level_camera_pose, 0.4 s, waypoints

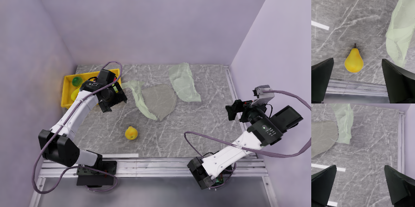R 355 608 366, -16 31 94, 98 -2 18, 84. L -195 764 460, 6 91 41, 87 -25 43, 86. Camera 952, 1 85 52, 100 -1 0
R589652341484531594598498518084 L451691365506591541587475543086

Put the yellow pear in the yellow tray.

R589652341484531594598498518085 L469713334497593538595491530086
